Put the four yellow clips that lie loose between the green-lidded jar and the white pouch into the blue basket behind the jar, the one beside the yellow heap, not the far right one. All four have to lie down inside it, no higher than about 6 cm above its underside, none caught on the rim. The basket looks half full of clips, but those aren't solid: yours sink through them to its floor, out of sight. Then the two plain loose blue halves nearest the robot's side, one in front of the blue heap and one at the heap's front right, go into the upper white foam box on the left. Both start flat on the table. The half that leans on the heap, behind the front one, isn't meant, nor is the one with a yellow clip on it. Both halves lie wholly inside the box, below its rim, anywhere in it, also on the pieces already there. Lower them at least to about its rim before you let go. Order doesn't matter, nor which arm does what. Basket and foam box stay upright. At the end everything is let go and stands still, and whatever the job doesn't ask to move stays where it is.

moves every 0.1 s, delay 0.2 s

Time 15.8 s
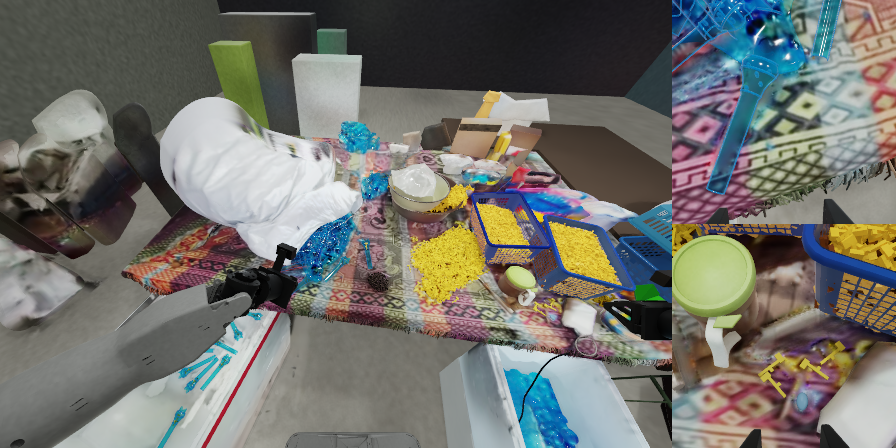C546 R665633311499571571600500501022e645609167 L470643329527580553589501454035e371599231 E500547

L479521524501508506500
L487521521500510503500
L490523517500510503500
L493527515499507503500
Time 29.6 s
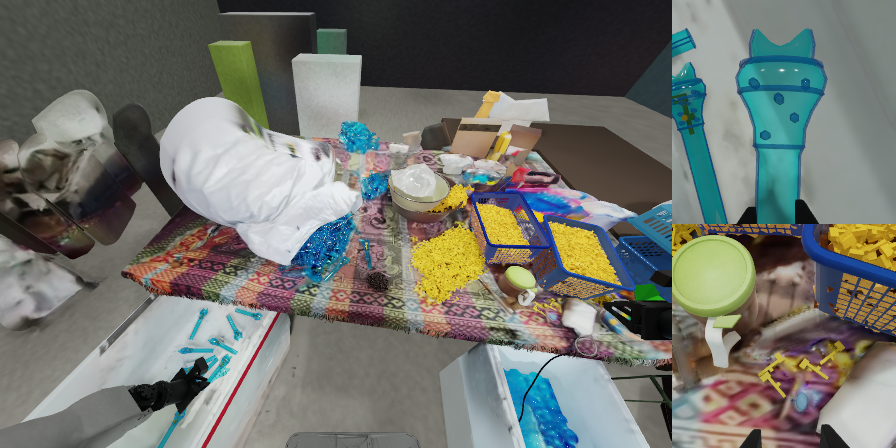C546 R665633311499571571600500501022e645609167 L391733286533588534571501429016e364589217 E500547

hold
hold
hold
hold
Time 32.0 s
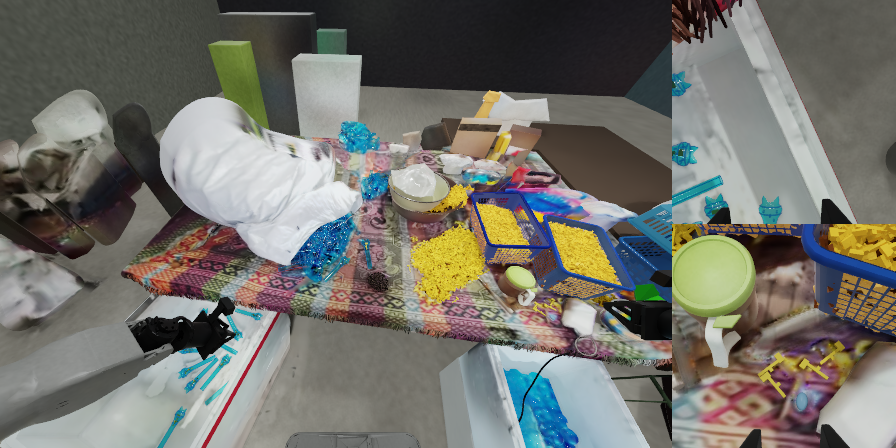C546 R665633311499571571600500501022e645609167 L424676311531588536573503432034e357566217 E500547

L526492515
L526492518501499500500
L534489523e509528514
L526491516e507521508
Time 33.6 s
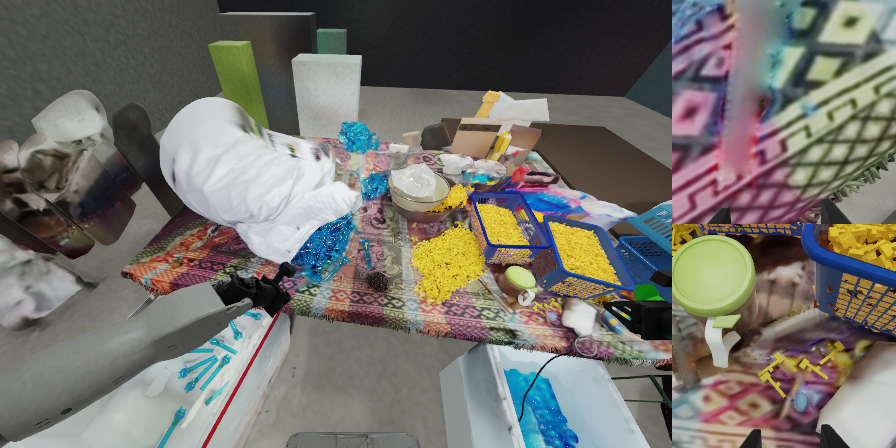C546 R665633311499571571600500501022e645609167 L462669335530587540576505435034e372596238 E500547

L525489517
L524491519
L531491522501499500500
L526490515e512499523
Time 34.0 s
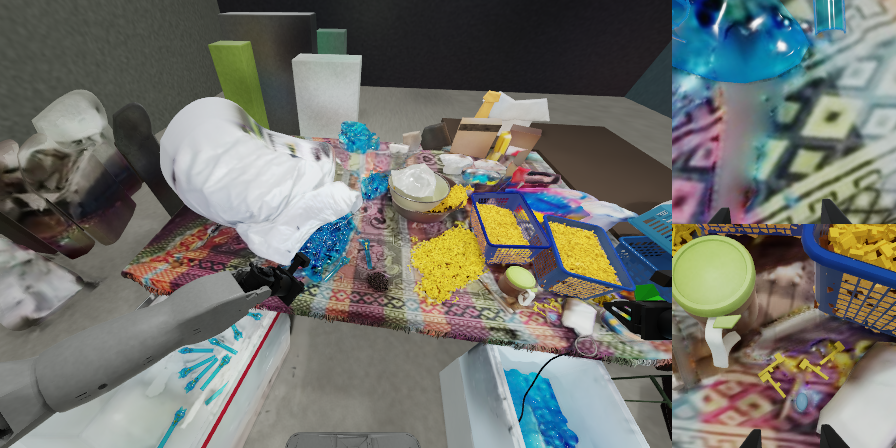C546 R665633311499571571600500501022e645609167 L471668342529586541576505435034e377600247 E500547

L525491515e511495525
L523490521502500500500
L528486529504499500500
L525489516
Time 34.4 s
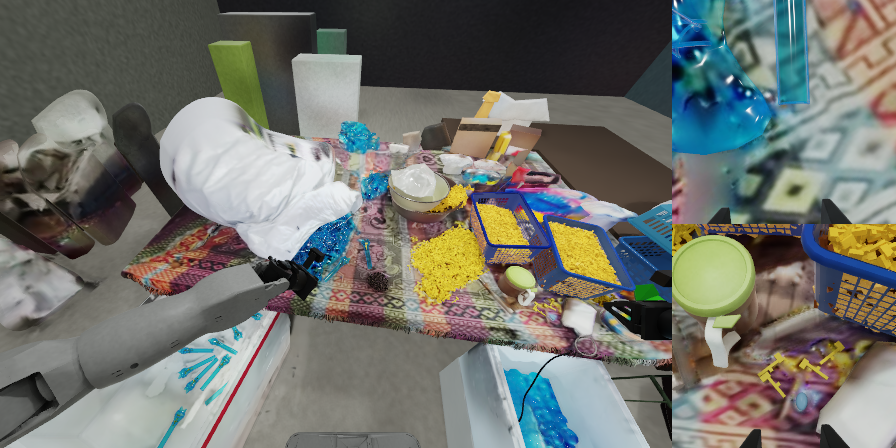C546 R665633311499571571600500501022e645609167 L481667347529586542576505436034e383603255 E500547

L524499513e514495524
L522505516e515492527
L521502524502499500500e518494529
L524494523503499499500
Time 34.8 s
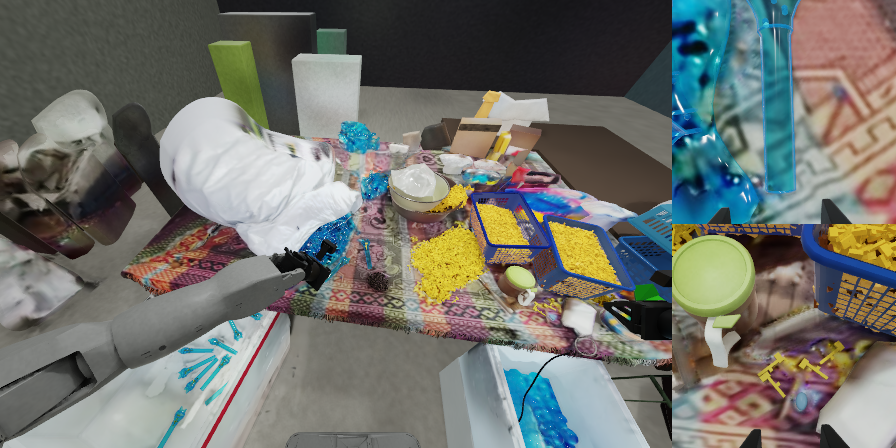C546 R665633311499571571600500501022e645609167 L490669352529586542576505435034e390605263 E500547

L514493513
L508501506
L505506506e503488513
L503508507e503486515
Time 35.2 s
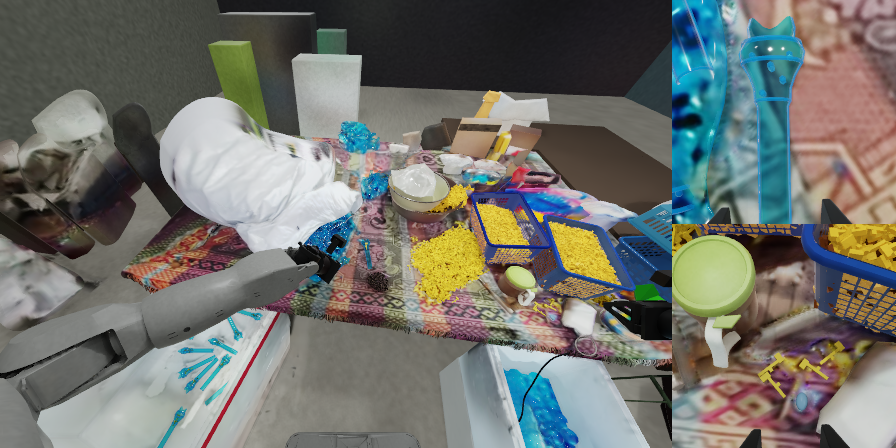C546 R665633311499571571600500501022e645609167 L497667358530584545577506436034e395604270 E500547

L504502508
L505493514
L505497509
L505502505e503491510
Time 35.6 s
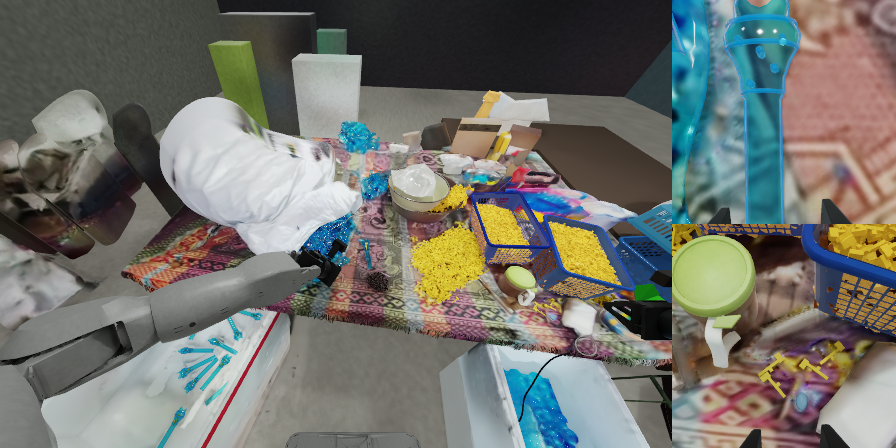C546 R665633311499571571600500501022e645609167 L497672359529585544577506437034e396602273 E500547

L505503505e503489511
L503497507
L502491508
L502493504
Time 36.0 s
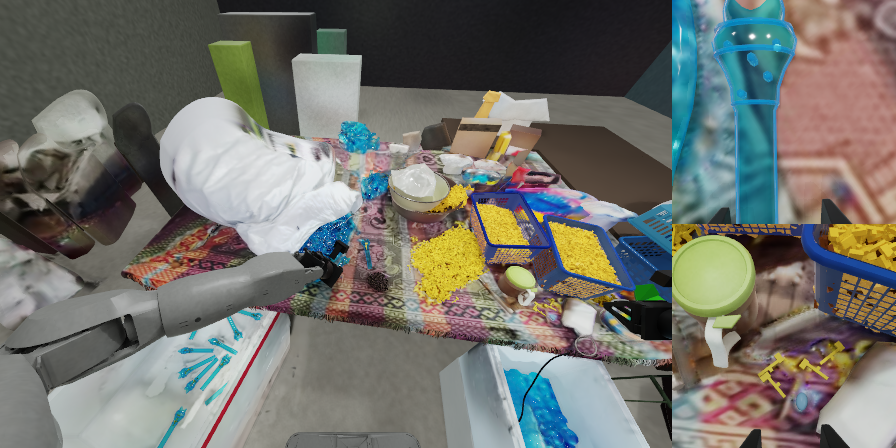C546 R665633311499571571600500501022e645609167 L499675360529585543577506436034e397600275 E500547

L501496502
L501496502
L501496502
L501496502
L501497502
L501497501
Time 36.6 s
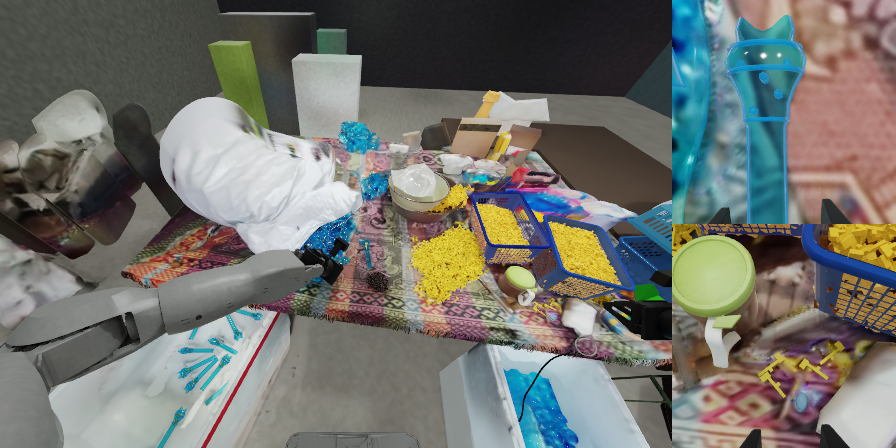C546 R665633311499571571600500501022e645609167 L499674361529585544577506436034e397600276 E500547

L500498500
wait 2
L501501502
L502502505
L502502504
L502503504500501500500e502491508
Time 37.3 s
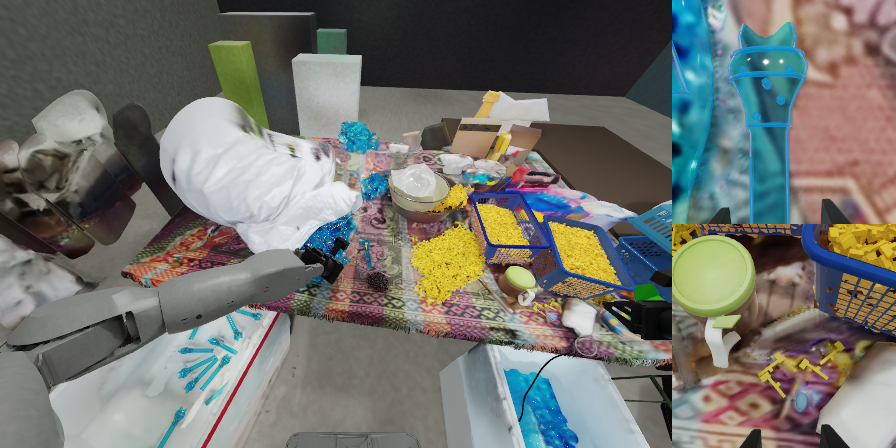C546 R665633311499571571600500501022e645609167 L499674362529585544577506437034e398599277 E500547

L502504504e503490509
L501501505
L502499506501501500500
L503503504
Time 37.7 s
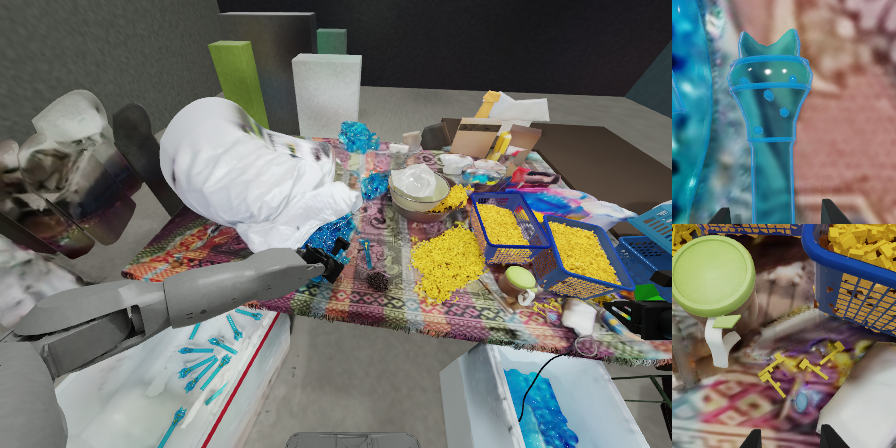C546 R665633311499571571600500501022e645609167 L500675363530584545576507436034e399598279 E500547

L502503505
L502504503499501500500
L502505500
L500504500
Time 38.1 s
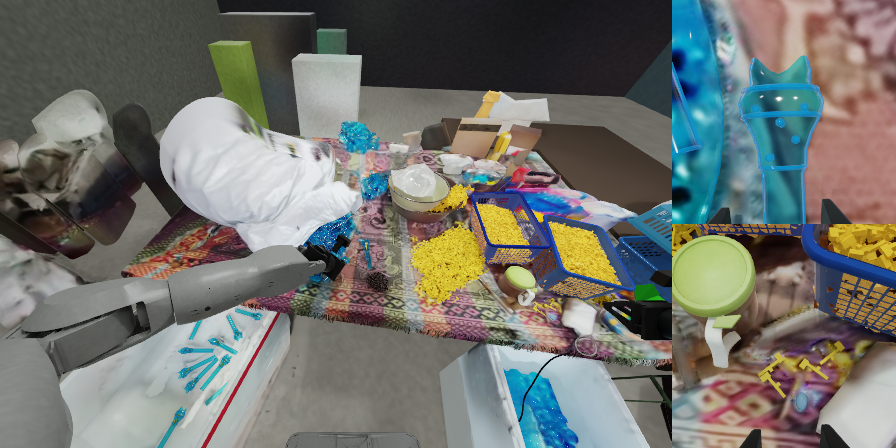C546 R665633311499571571600500501022e645609167 L501676365531584544576506435034e400598280 E500547

L500503499
L500504499
L499504499
L500503499
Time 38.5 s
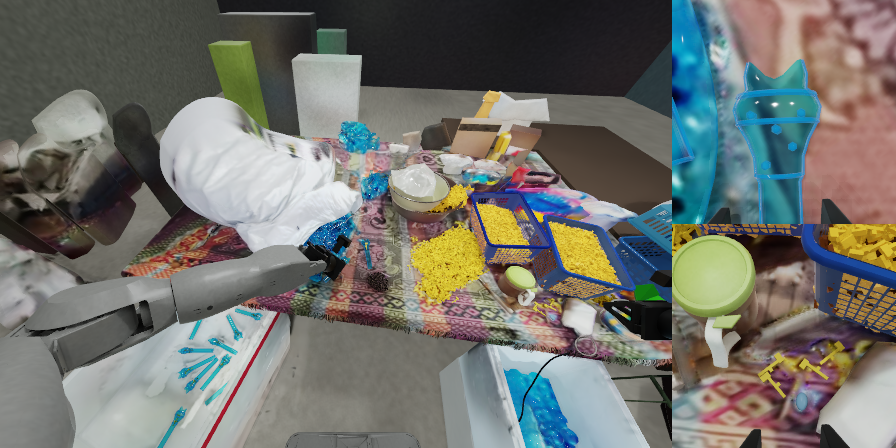C546 R665633311499571571600500501022e645609167 L501677366531584544576507435034e401598280 E500547

L500502498
L500503498
L500503498
L500503499
L500502499
L500503498
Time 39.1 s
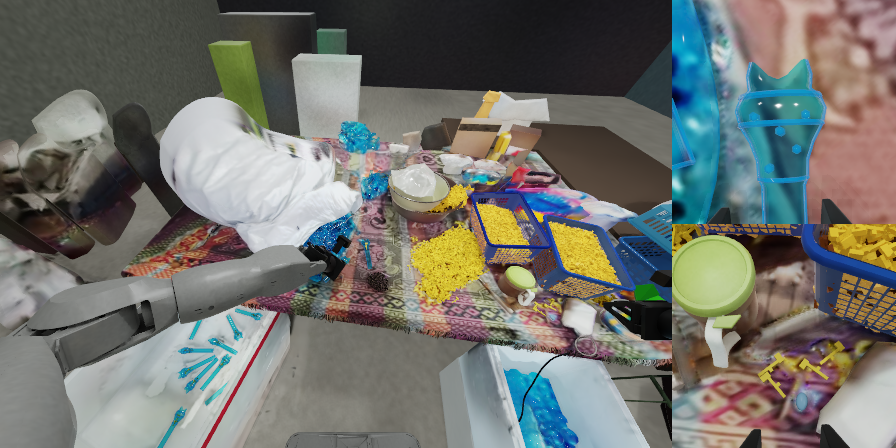C546 R665633311499571571600500501022e645609167 L501677366531584544576507435034e401598281 E500547

L500503498
L500503498
L500504498
L500504498
L500504497
L500500500
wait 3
L500501498
L500502499
L500502499
hold
L499502499
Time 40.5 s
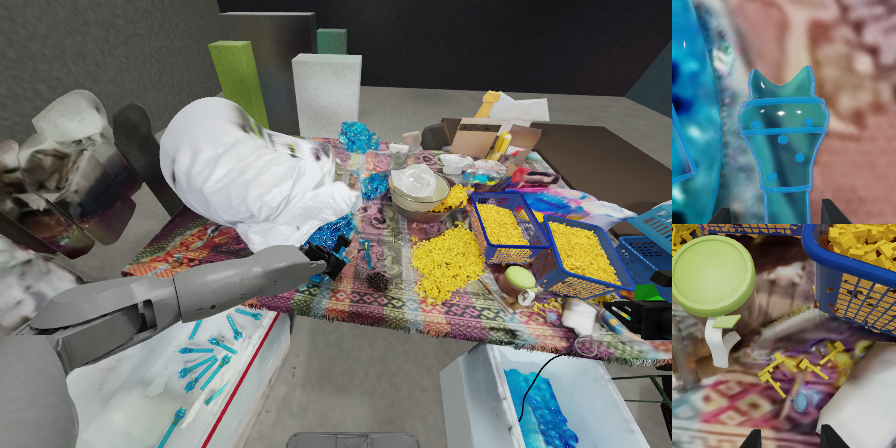C546 R665633311499571571600500501022e645609167 L501678367531584544575507435034e401599281 E500547

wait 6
L500501499501500500466
L500501499501500500466
L499502498500500500481
L500501497499500500486
L500501497499500500486
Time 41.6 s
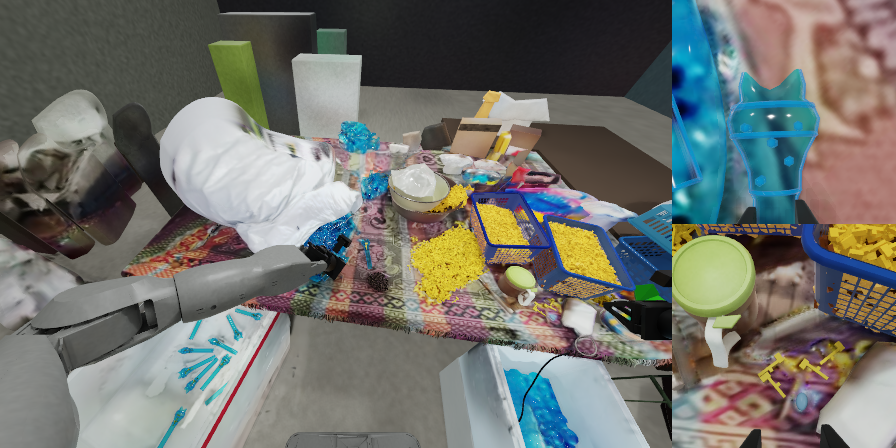C546 R665633311499571571600500501022e645609167 L501678368531584546575508435014e401599281 E500547

L500501498499500499486
L498491496
L496481493
L490468488
L483458489
L486467497
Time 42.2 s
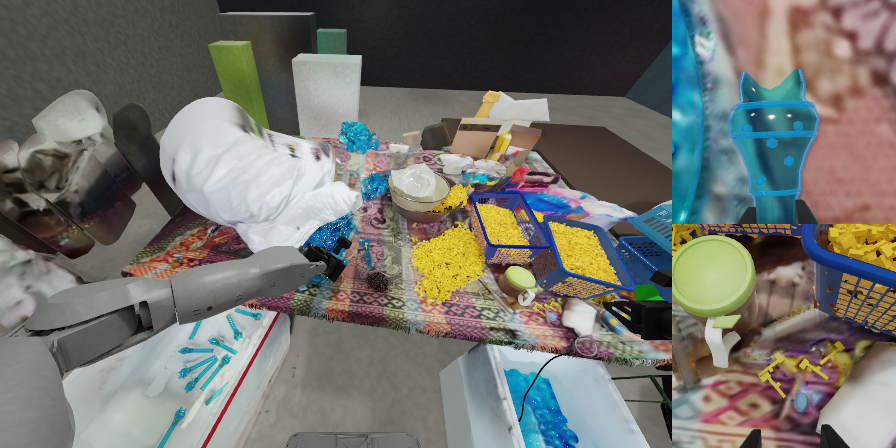C546 R665633311499571571600500501022e645609167 L501676362532585542575505434014e399597279 E500547

L492480506503499501490
L498492506
L501493504
L501493503
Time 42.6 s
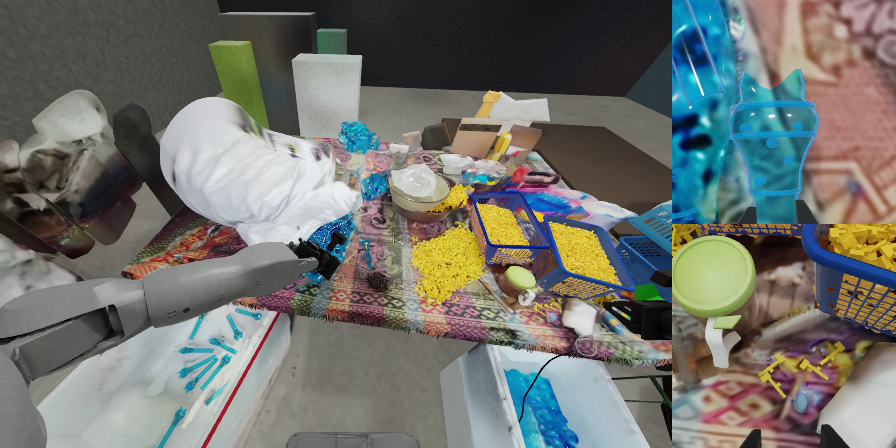C546 R665633311499571571600500501022e645609167 L497667361531584544575506435014e394594277 E500547

L500493503
L500495503
L500497502
L500498501
L500498500
L500498501
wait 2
L488500491
L476502483
L467503481
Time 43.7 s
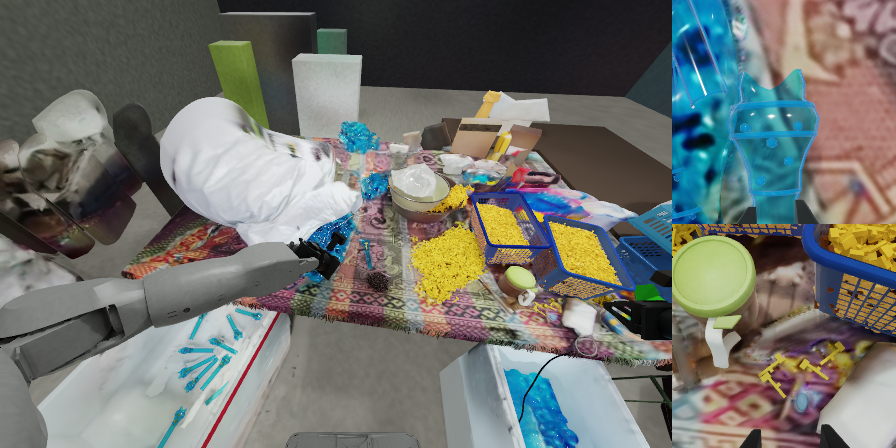C546 R665633311499571571600500501022e645609167 L497667361531584544575507434014e392593276 E500547

L462507480498499500490
L464507478
L466505477
L478503485
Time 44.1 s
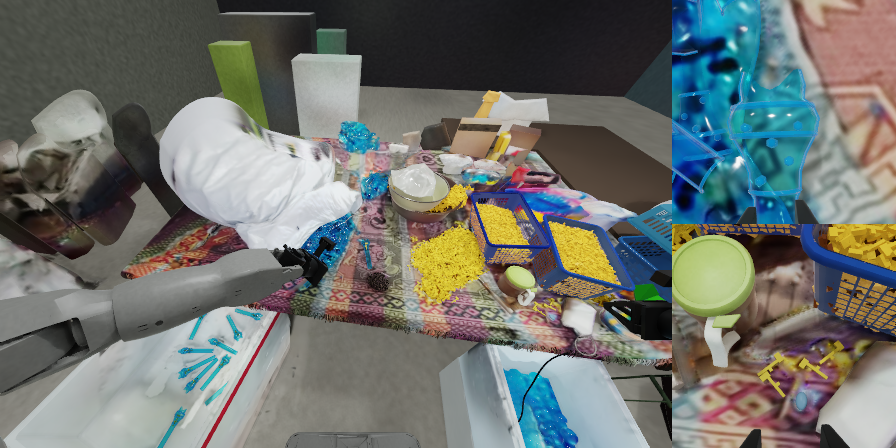C546 R665633311499571571600500501022e645609167 L485668353531584544575506434014e384590269 E500547

L477504485
L474503482499500500490
L469504476
L474505485
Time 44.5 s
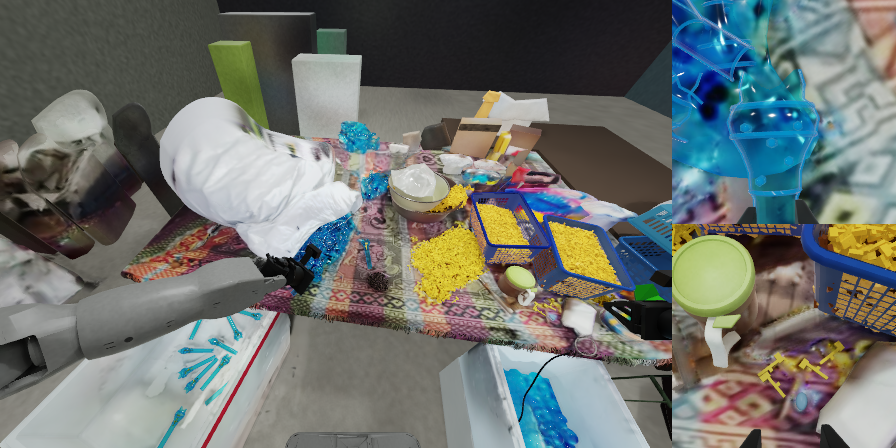C546 R665633311499571571600500501022e645609167 L477668347532584543575506434014e378587261 E500547

L475504485498499500490
L475503481
L469504477e483493468
L473505484e488497475
